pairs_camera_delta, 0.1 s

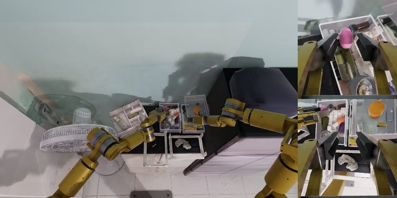R 266 129 1129, -17 9 98, 99 4 16, 34. L 120 79 1329, 37 -15 92, 92 22 -33, 36. Camera 1273, 1 -50 -87

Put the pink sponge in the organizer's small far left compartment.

R: position x=+0 y=+0 z=+0 grip=+1 | L: position x=-1 y=+3 z=+5 rotation rx=-0.3 ry=-0.2 rz=-0.3 grip=+2
